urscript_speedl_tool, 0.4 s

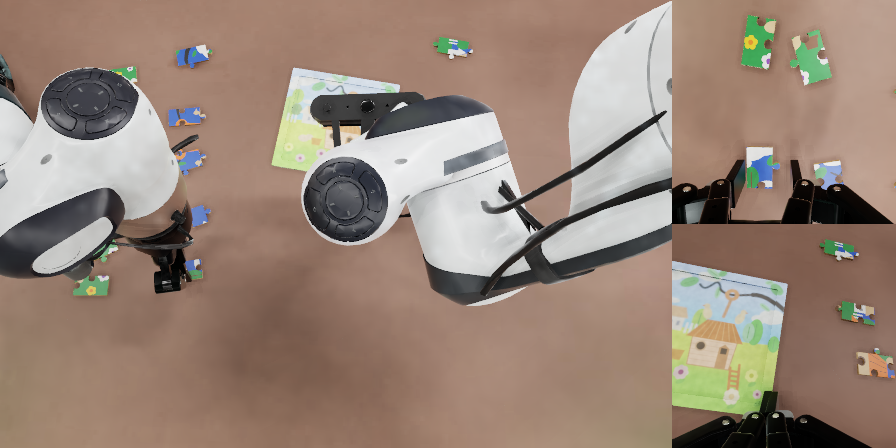R 72 846 363, 16 88 44, 99 -16 -3, 0. L -180 841 248, 0 100 -5, -16 5 99, 43. Camera 866, 1 94 33, 100 -1 0

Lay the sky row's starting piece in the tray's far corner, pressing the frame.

speedl(in_tool([0.000, 0.000, 0.000, 0.00, 0.00, 0.00]), a=5) # right
rq_move(255) # right
speedl(in_tool([0.000, 0.000, 0.000, 0.00, 0.00, 0.00]), a=5) # left
rq_move(134) # left
